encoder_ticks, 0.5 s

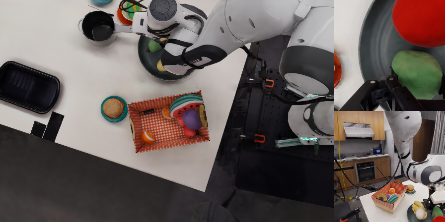R joints -17 37 -2 -118 -6 161 -62, 571 -195 47, 7 -8 -99, -75 65 -11, 49. Camera 479 133 1041, 1 -7 -100, -98 -18 0
1859,2468,2028,700,1983,3882,1347,49

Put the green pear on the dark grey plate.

1843,2494,2045,726,2000,3886,1320,9
